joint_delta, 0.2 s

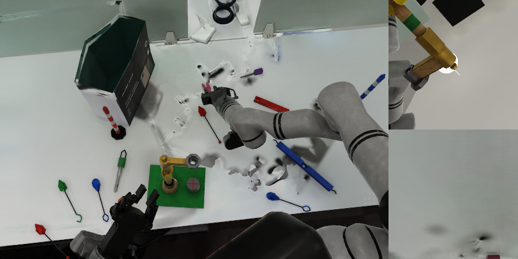R joints 45 97 -157 -60 5 45 -76, 509 -278 36, 68 -19 -71, 25 97 -1, 26. L joints -17 -89 154 66 158 -81 23, 278 52 341, 30 -86 41, 57 50 65, 25. Camera 124 49 1017, 30 -20 -93, -57 -82 0

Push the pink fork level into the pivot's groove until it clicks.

R501522499544492473504501 L500500500500500500500501
